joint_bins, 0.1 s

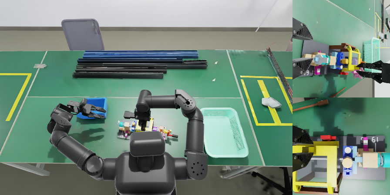R joints -103 -10 103 -94 -112 78 -13, 350 19 175, -2 -1 -100, 99 -16 -1, 18. L joints 86 123 35 -56 85 -45 -77, 444 324 195, -1 -87 -50, -100 1 0, 39. Camera -161 -12 1384, 54 1 -84, 1 -100 -1

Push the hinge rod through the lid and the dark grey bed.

128 127 128 128 129 128 129 0 128 128 128 128 128 128 128 95
